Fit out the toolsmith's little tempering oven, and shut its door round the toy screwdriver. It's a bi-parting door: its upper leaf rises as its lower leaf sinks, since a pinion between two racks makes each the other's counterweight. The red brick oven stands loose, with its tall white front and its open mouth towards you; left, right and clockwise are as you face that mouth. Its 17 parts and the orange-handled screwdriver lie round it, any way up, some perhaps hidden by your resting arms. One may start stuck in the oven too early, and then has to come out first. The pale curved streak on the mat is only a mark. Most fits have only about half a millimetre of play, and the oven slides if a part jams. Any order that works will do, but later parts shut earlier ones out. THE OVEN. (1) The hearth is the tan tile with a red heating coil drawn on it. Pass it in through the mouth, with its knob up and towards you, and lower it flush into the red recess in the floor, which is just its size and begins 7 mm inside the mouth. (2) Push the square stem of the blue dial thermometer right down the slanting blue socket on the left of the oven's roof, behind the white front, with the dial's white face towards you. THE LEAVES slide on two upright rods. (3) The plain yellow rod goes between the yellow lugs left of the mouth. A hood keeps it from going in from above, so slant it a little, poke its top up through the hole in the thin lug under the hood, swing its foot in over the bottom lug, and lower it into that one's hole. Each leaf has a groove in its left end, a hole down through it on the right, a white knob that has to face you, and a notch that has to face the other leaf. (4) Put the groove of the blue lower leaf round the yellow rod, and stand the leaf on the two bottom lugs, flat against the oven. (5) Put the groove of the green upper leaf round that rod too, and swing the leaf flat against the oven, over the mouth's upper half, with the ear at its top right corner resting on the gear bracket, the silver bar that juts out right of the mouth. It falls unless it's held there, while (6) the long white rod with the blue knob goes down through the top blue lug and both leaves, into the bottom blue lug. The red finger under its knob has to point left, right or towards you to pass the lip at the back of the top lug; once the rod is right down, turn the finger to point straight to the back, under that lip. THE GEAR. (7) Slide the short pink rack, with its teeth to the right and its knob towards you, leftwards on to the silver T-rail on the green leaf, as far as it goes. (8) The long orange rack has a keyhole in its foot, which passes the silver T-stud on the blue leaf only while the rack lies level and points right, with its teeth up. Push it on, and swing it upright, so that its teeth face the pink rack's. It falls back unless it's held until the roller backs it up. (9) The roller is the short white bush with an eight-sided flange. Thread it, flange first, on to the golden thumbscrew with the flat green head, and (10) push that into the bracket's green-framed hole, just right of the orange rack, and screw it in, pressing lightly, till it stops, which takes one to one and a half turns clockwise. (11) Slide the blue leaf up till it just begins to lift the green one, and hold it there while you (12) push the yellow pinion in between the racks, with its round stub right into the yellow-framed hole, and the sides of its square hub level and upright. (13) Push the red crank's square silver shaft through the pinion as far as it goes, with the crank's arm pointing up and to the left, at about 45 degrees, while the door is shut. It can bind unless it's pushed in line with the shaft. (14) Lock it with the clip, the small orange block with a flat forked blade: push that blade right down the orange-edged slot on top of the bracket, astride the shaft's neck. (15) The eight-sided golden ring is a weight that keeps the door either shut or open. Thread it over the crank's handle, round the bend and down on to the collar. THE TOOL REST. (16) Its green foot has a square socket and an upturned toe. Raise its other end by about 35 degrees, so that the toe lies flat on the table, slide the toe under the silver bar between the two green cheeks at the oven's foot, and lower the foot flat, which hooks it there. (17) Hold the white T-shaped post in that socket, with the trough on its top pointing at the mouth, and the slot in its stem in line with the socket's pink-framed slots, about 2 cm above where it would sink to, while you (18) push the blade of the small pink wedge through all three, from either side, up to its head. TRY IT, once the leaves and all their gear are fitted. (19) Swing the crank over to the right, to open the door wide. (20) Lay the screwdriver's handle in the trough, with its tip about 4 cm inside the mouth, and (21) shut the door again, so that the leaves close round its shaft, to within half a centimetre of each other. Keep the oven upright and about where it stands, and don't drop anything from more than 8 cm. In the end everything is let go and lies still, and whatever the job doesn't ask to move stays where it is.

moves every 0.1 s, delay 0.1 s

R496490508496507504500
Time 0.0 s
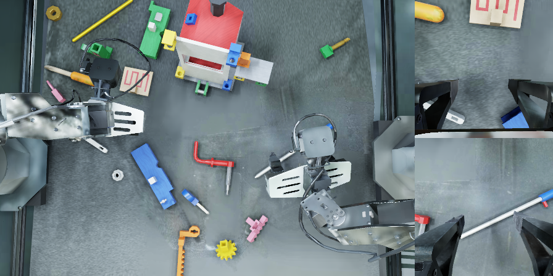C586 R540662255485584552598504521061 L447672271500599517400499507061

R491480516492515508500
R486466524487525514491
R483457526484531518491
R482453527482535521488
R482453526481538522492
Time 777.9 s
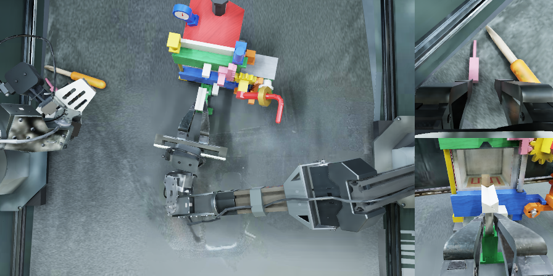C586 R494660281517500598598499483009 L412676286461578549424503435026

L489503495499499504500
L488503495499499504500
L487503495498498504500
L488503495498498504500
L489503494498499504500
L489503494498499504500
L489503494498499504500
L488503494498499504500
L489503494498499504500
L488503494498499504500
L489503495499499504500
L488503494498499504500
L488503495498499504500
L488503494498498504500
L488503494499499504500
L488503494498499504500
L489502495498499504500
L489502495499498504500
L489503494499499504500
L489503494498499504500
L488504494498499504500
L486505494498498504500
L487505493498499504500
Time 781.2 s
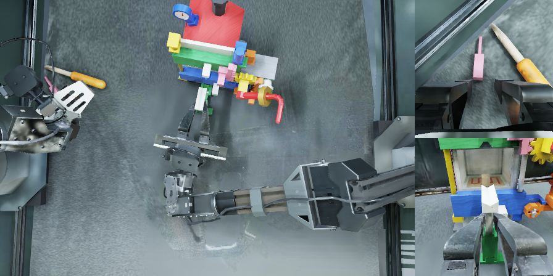C586 R494660281517500598598499483009 L410678285461578549424503435026

L488503494498499504500
L489503494498499504500
L488503494498499504500
L488503494498499504500
L488503494498499504500
L488503494499499505500
L488503494499499505500
L491502496499499504500
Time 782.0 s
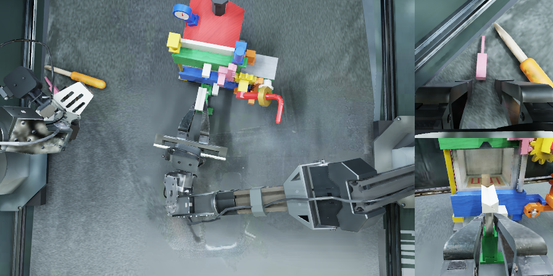C586 R494660281517500598598499483009 L409679284460578548425502434026

L492502496499500503500
L492501496
L492501496499500503500
L493501496
L493501497
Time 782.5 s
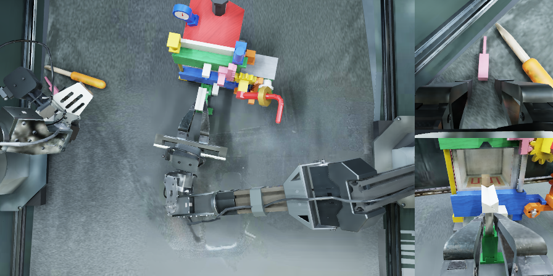C586 R494660281517500598598499483009 L409679284459578548425501434026

L493501497
L494501497
L493501497
L493501497
L493501497
L493501497
L493501497
L493501497
L494501497
L494501497
L495501497
L495501497499499502474
L494501497499499502474
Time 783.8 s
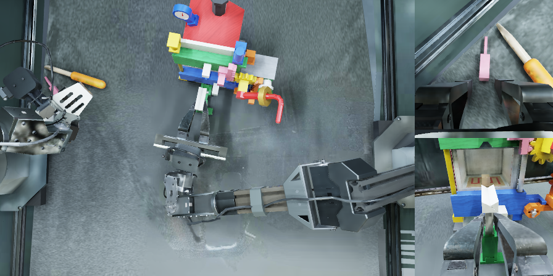C586 R494660281517500598598499483009 L409679284459578548425501434020

L494501497499500502486
L494501497499500502490
L495501497499500502490
L496501498500500502490
L496501497
L495501498
L495501498
L495501498
L495501497
L496501498
L496501498
L496501498
L496501498
L496501498
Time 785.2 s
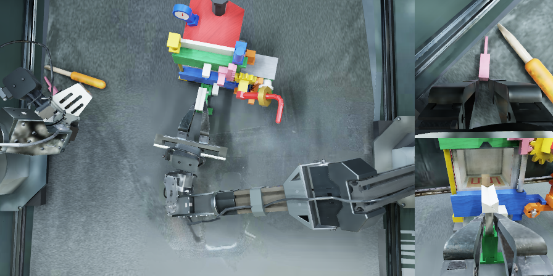C586 R494660281517500598598499483009 L408679284459577548424500435010

L496501498499499501492
L496501498
L496501498
L500500500500500500500
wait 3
L500500500500499500530
L500500500500500500530
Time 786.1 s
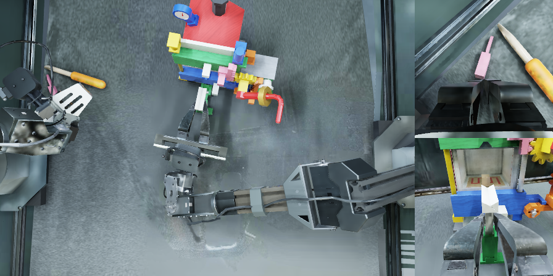C586 R494660281517500598598499483009 L408679284459577548424500435004

L500500500500500500521
hold
hold
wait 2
L503493496
L507486491
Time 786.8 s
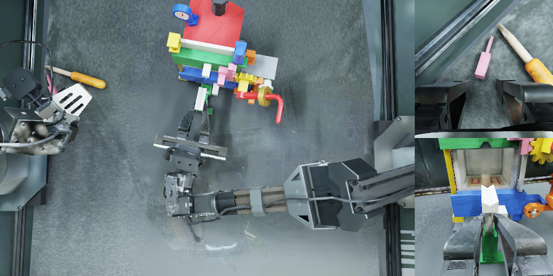C586 R494660281517500598598499483009 L408679284458577548425500434029

L511480488
L515479487
L516478487
L516478488
L512485492
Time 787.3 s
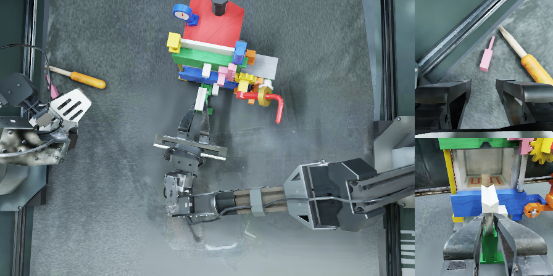C586 R494660281517500598598499483009 L411671279458577548425500434029

L509492496
L506497499
L506498500
L506498500
L506498500
L506498500
L506498500
L506498500
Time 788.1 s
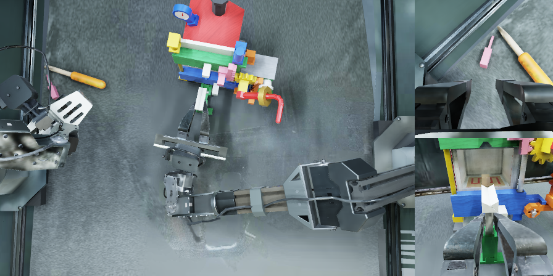C586 R494660281517500598598499483009 L413669277458577548425500434029

L504499500
L503499500
L503499500
L503499500
L503499500
L503499500
L503499500
L502499500
hold
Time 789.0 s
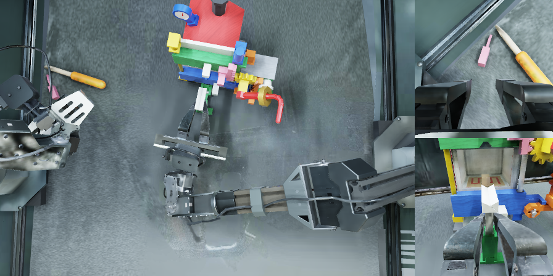C586 R494660281517500598598499483009 L413668277458577548425500434029

hold
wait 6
L497502503500501500506
L493504507500503500506
L490505509500504500500
L488505509499503501500
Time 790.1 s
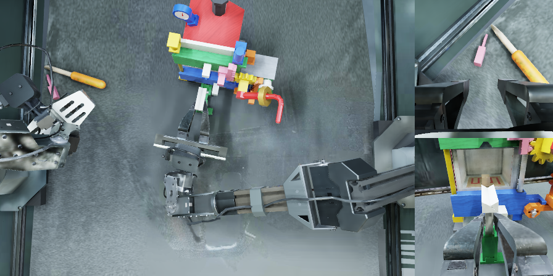C586 R494660281517500598598499483009 L414668279461578549423501437034

L488505508500503501505
L488505508500503501505
L488505507
L488505507500502501500
L489504506
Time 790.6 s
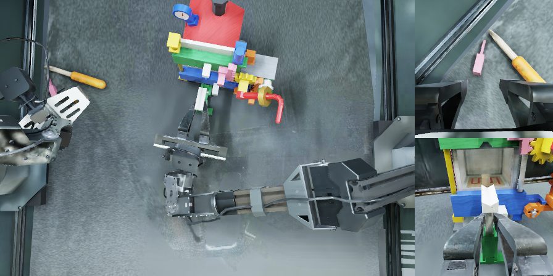C586 R494660281517500598598499483009 L411670282464578551419501441039

L489504505499502501500
L491504504
L491504504
L490504503500501502500
L490503503
